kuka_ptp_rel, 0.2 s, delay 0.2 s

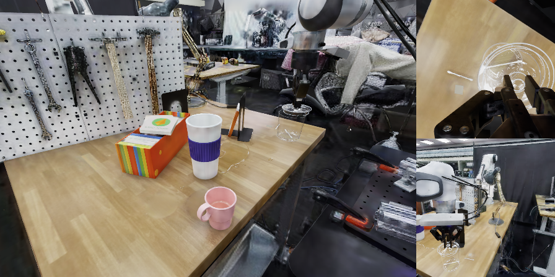R joints -53 5 34 -151 -6 154 -51, 406 -130 132, -2 0 -100, -59 81 1, 22. Camera 111 532 346, 67 -58 -46, -67 -75 -2

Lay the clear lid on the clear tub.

PTP_REL {A1 -0.10, A2 -0.06, A3 0.10, A4 -0.28, A5 -0.40, A6 0.60, A7 0.47}
GRIP(0.0)
